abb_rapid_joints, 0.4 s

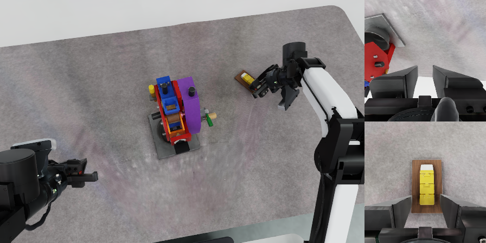R joints -9 141 116 -43 -21 141, 563 -327 24, 41 29 -86, 56 -83 -2, 43. L joints -12 72 67 -48 5 -5, 324 216 208, 56 -22 -80, 19 97 -14, 22. Camera 162 1 748, 38 -6 -92, -16 -99 0
T_ROB_R: MoveAbsJ [-9.5,141.5,116.2,-42.7,-20.6,141.1], vmax, fine, tool0;
T_ROB_R: g_MoveTo 43.4;
T_ROB_L: MoveAbsJ [-12.0,71.7,67.1,-47.8,5.2,-5.0], vmax, fine, tool0;
T_ROB_L: g_MoveTo 22.0;

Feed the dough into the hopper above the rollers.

T_ROB_R: MoveAbsJ [-9.4,141.1,115.3,-41.6,-20.2,141.0], vmax, fine, tool0;
T_ROB_R: g_MoveTo 20.3;
T_ROB_L: g_MoveTo 23.1;
